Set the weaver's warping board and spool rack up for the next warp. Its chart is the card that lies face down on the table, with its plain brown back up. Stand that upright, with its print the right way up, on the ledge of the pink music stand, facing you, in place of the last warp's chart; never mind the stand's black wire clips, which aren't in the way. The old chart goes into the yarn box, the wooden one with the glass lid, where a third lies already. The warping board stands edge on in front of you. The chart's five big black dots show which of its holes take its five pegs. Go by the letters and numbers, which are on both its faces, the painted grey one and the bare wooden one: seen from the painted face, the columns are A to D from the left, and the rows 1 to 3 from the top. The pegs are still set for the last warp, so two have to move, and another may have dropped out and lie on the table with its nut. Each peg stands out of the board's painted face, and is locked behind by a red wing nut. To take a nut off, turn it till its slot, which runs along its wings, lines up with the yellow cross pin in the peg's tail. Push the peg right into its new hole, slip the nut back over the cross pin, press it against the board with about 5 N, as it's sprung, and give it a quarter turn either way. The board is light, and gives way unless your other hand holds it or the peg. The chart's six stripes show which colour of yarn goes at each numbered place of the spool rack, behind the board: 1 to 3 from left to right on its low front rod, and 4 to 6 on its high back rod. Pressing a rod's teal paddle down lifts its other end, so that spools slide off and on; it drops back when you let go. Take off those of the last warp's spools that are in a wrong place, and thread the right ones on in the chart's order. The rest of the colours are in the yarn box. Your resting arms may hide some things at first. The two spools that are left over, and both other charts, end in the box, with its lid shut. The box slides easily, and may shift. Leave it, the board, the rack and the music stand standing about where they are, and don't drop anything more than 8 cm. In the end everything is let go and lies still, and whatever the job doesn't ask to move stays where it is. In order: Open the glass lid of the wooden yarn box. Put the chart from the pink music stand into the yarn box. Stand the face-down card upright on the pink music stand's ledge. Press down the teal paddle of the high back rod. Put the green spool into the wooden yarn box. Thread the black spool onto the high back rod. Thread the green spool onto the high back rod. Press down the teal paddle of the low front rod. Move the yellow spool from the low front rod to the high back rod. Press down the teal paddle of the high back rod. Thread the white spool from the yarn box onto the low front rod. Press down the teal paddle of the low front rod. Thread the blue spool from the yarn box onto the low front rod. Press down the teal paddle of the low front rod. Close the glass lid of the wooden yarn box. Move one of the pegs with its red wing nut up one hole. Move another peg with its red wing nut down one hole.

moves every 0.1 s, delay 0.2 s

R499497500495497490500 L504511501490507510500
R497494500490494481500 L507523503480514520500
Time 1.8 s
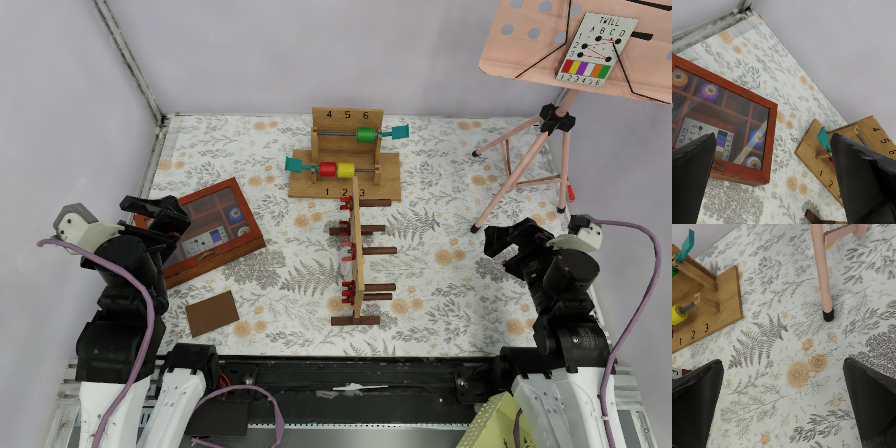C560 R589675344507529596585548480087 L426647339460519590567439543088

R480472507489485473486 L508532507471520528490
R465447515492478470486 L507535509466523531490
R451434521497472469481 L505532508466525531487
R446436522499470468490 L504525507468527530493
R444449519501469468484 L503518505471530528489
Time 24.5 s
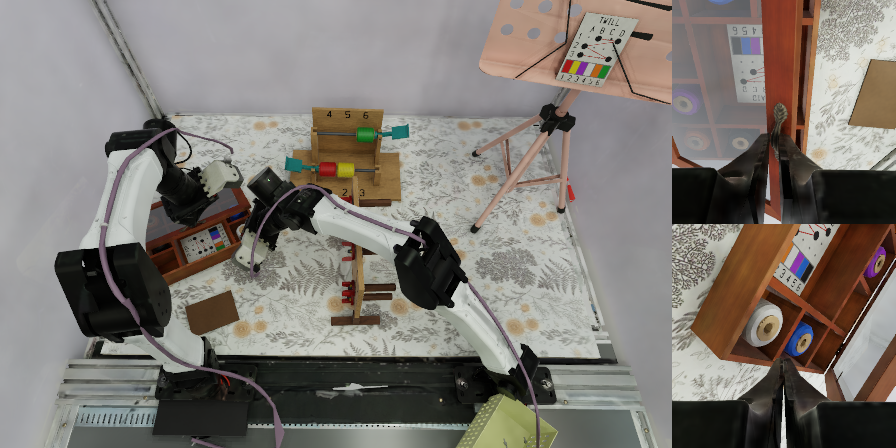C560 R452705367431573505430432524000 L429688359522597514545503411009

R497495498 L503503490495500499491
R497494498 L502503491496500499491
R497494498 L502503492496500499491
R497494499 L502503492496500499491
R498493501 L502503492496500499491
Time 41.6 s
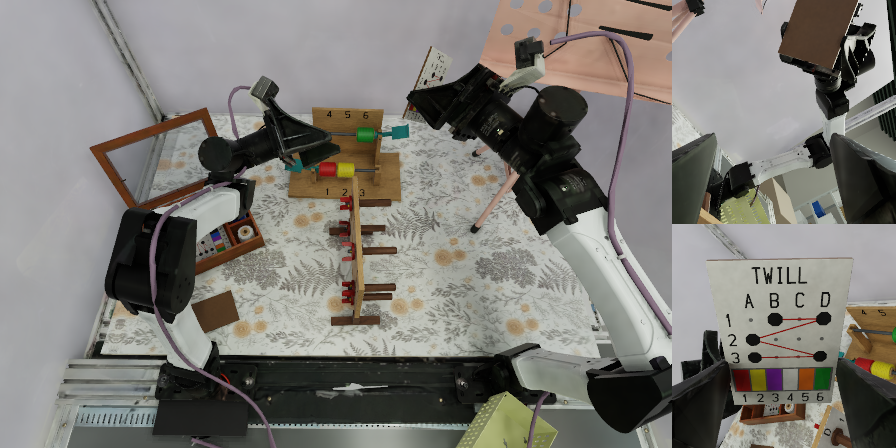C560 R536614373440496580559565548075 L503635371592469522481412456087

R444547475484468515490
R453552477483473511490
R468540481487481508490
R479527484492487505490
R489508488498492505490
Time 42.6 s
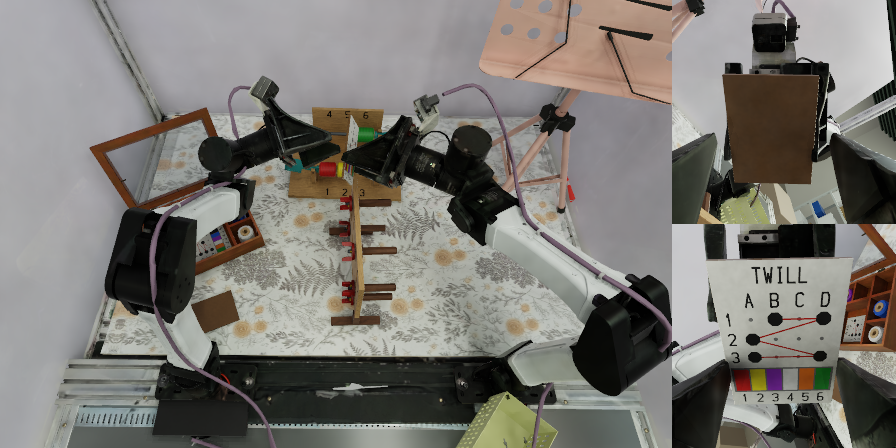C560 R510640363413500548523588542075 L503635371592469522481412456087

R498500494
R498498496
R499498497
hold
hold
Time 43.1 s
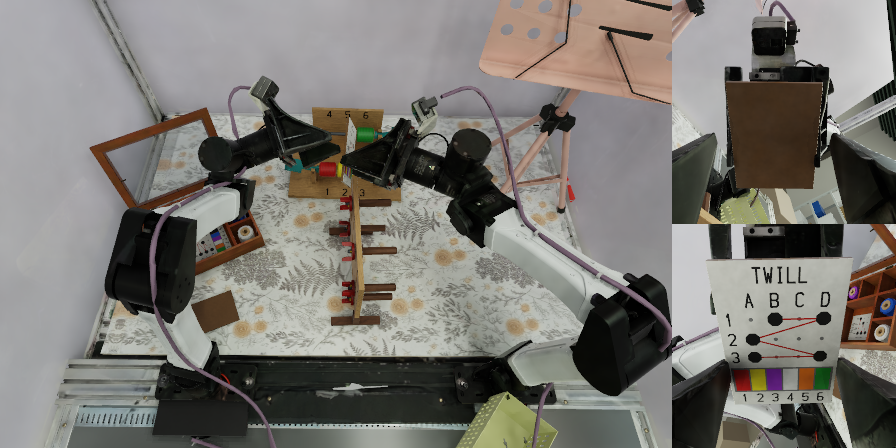C560 R509639362411498546521588543075 L503635371592469522481412456087

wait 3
L505499501500500499500
L510498502
L513498500
L515498499500501498500
L511497500
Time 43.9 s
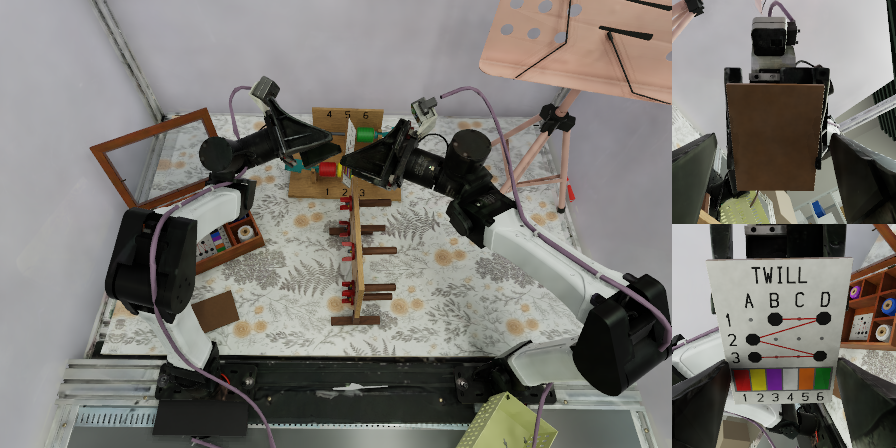C560 R509640361411498546520588544075 L504635370593469521480412456087

L506497502
L507498505
L509498507500498499500
L512497504
L513497501500500500500
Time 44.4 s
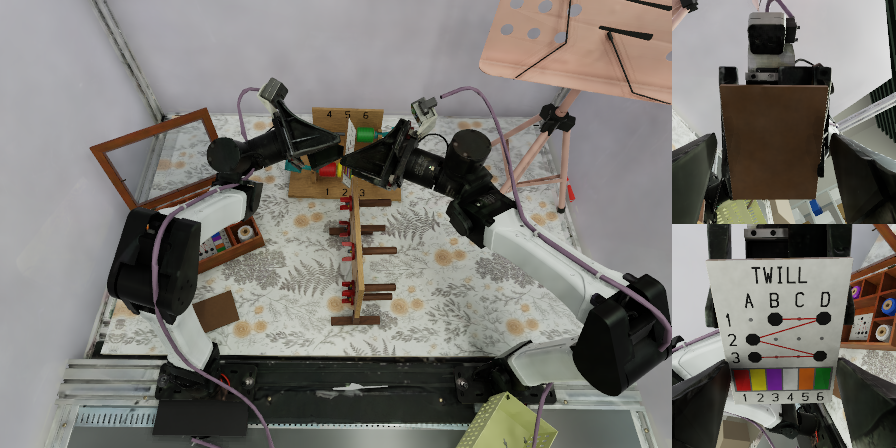C560 R509640361411498546520588544075 L508635369592468520479412456087

L510497501
L506497502
L503495503
L502495503
L502495502
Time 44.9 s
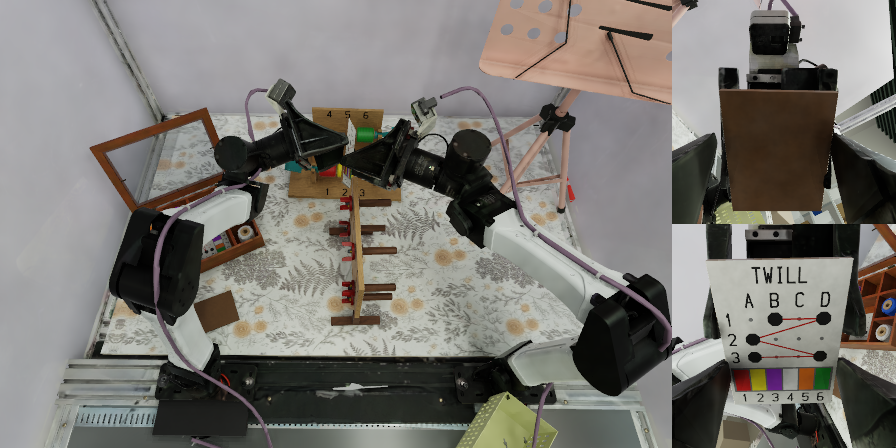C560 R509640361411498546520588543075 L511635369593469520479412457087

L502495502
L502496502
L502498501
hold
L501502501
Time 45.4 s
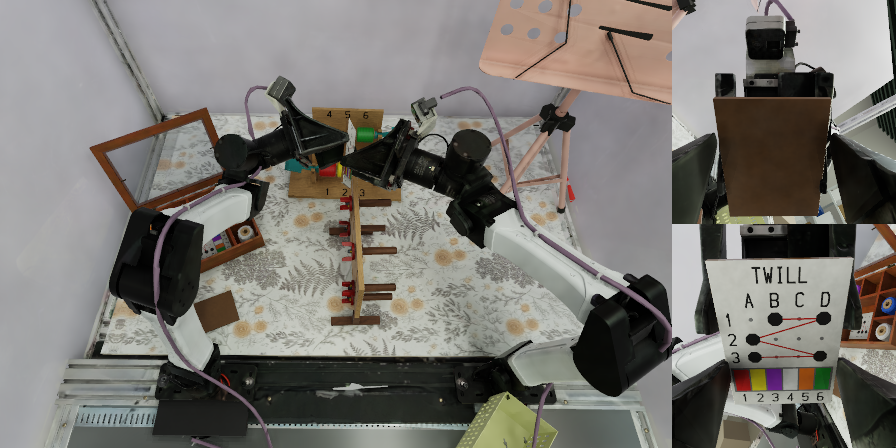C560 R509640361411498546520588543075 L511634369592468520479413456087

L500502501
L500502501
L500502501
L500502501
L500502501
L500502501
L500502501
L500502501
L500502501
L500502501
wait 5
L500502500500500500473
L500501500500500500473
L500500500500500500480
L500500500500500500485
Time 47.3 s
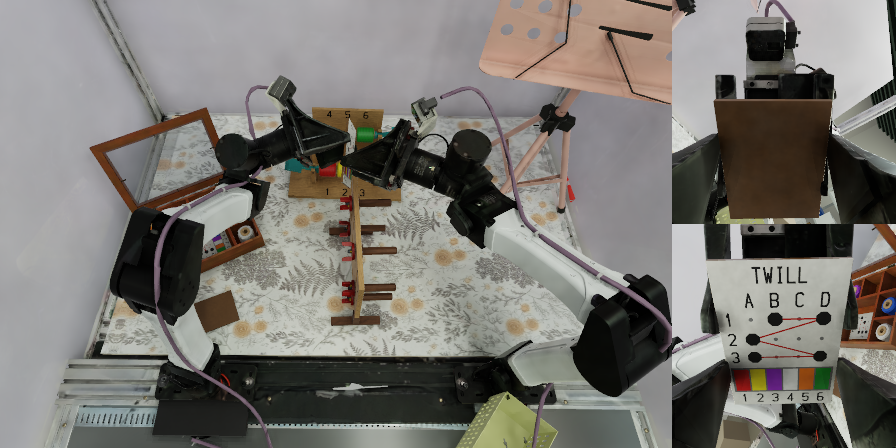C560 R509640361411498546520588543075 L511634369592468520479413456078

L500500500500500500485
L500500500500500500485
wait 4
R500500500500500500514
R500500501500500500512
R500500501500500500511
hold
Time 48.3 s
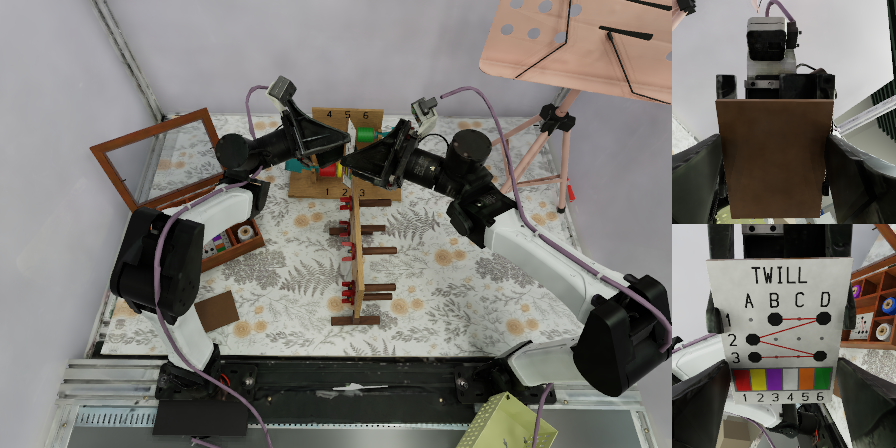C560 R509639361411498546520588543081 L511634369592468520479413456075

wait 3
R509509488491495499500
R518517476482490497500
R522515461473484497500 L492514516499494504490
R525511453466482498500 L485528532498488509490
R519503452467482499500 L478530550502480516490
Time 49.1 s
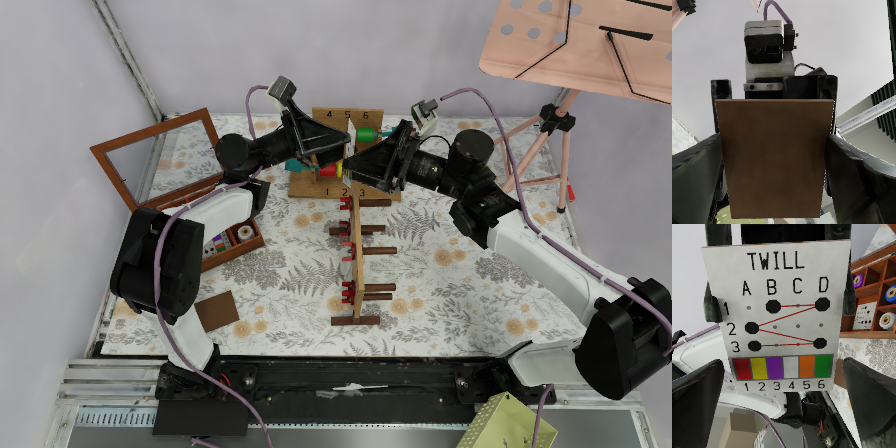C560 R511640358409501542519590539086 L511634369592468520479413456075

R515498454470483500500 L471528563505473521490
R510496466478487500500 L465522564510471527490
R508492476485491501500 L461520559513471531490
R505492487492495501500 L454529548514474536490
R504493494496497501500 L447534538514476540490
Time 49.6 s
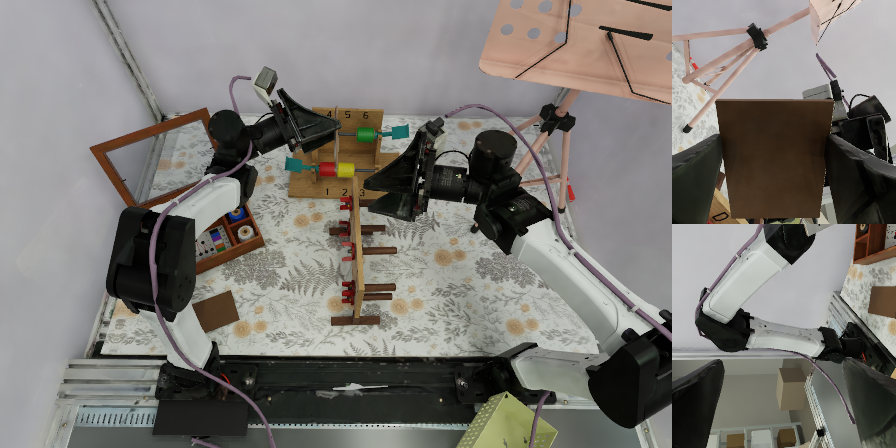C560 R517640344404511525515598514086 L504643387590484541507414450075

R503494498 L440542525513481545490
R503495499 L435547516511485548490
R503495499 L432553502509492551490
R503496499 L429557491506498552490
R503496499 L428554478503505552490
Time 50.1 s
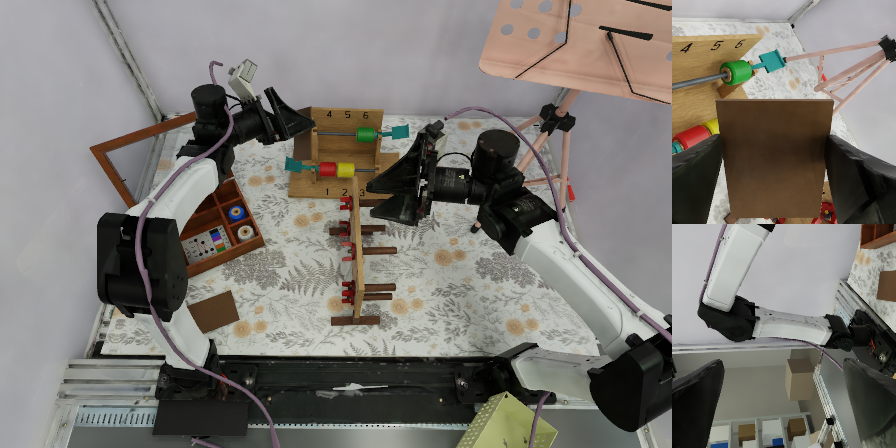C560 R518639342403512522514598510086 L485660403575518564558436450075

R502496499 L428548469501510551490
R501497499 L430540461499516548490
L433536455497521546490
L438534448495526542490
L442534444493530538490
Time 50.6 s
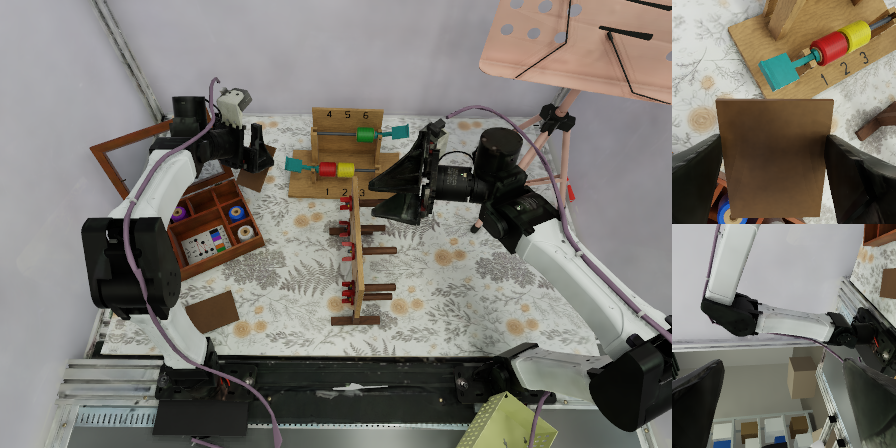C560 R518638342403511521514599509086 L459683398554559560582479446075

L448536437490534533490
L453538433488537529490
L460539437487532522490
L467540440486526515490
L481537451488517507490
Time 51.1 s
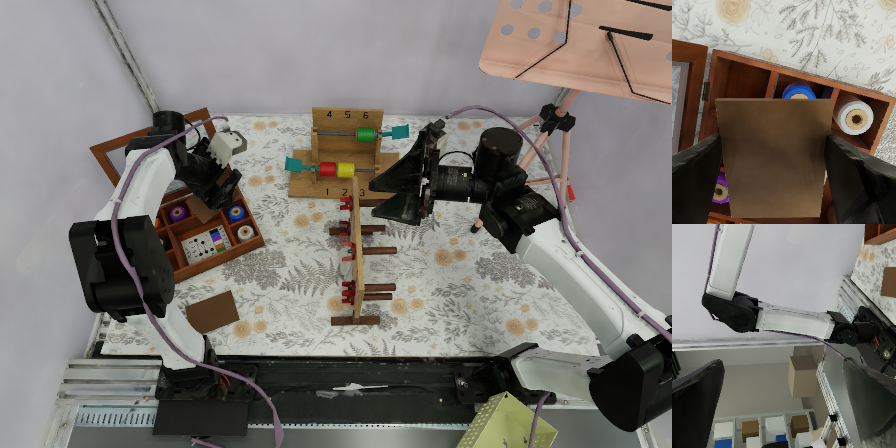C560 R518638342403511521514599509086 L437696381539584538562506422075

L493533462490511501490
L501522473492506498490
L504513482495503497490
L504507487496501497490
L504507487496501496490
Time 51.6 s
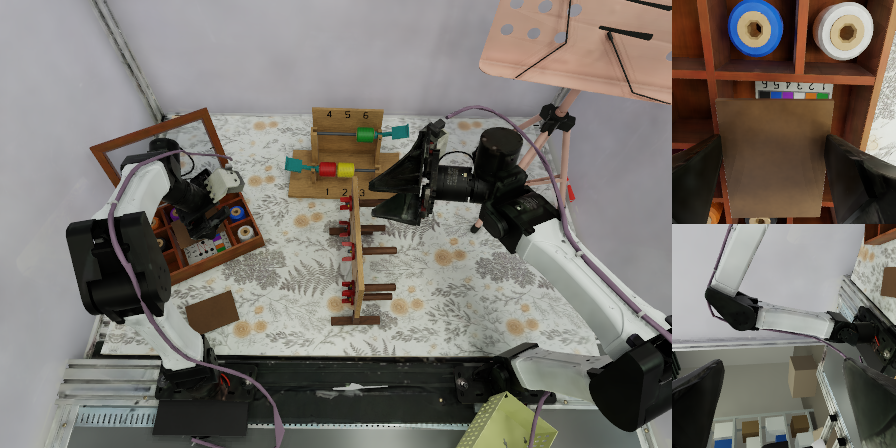C560 R518638342403511521514599509086 L430707369534591522547504412075

L504507487496500496490
L504507487496500496490
L504506489496500496490
L504502493498500496490
L504499496499500497490
